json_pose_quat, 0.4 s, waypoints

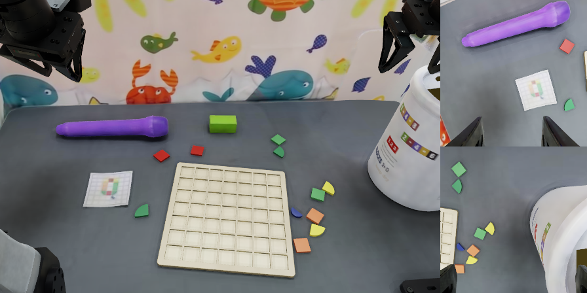R 278 -236 266, 22 4 -98, 1 -100 -3, 85. L 294 301 242, 33 -5 -94, -27 -96 -4, 44. Camera -151 123 521, 70 -11 -70, -9 -99 6
{"right": {"position": [0.278, -0.236, 0.266], "rotation": [0.018, -0.994, -0.003, -0.109], "gripper": 0.085}, "left": {"position": [0.294, 0.301, 0.242], "rotation": [0.001, 0.976, -0.139, 0.170], "gripper": 0.044}}

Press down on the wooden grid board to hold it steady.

{"right": {"position": [0.279, -0.102, 0.169], "rotation": [0.012, -0.999, 0.049, -0.002], "gripper": 0.084}, "left": {"position": [0.325, 0.226, 0.132], "rotation": [0.006, 0.950, -0.292, 0.107], "gripper": 0.036}}
